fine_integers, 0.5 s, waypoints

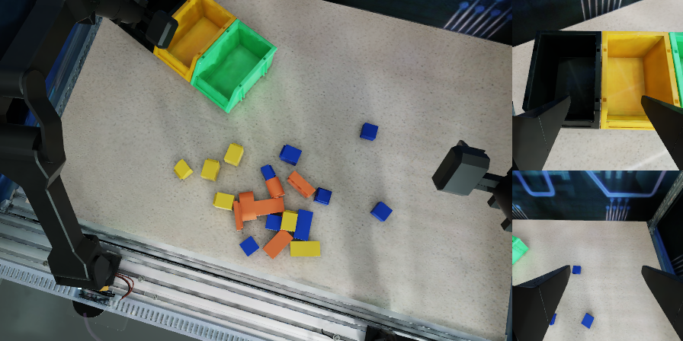R 352 -302 289, 75 3 -66, 2 -100 -2, 86. L 550 331 117, 48 -22 -85, -41 -91 0, 86. Camera 150 0 750, 19 5 -98, 26 -97 0
35166,-30178,28871,-28377,-211,-12863,8600,55005,33074,11690,28487,-6113,8161,8600

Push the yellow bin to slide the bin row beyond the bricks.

35157,-30179,28874,-28377,-212,-12865,8600,55368,33315,10963,28404,-6234,8130,8458
